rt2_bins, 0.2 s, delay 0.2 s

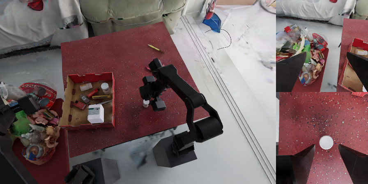R 271 -150 81, 0 34 -94, 100 1 1, 50. L 304 384 286, 72 24 -65, 25 -97 -8, 86. Camera -8 -15 802, 42 -12 -90, -28 -96 -1

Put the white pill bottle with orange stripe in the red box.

0 128 131 122 128 128 128 107 128 128 128 128 128 128 0
